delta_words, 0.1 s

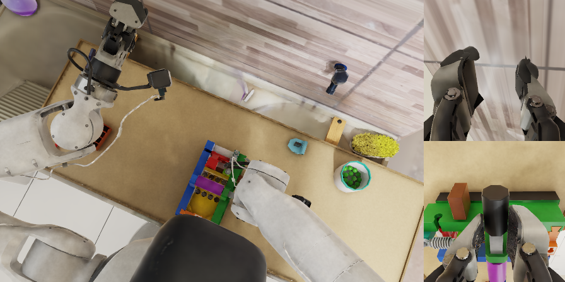R 84 925 49, 2 100 -1, -40 0 -92, 21. L -139 630 381, 47 -29 83, -4 94 35, 33. Camera 1060, 0 98 21, 100 0 0

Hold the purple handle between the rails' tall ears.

R right 0 close 2 L left 24 down 8 away 21 tipnear 6 ccw 5 tipright 5 close 1
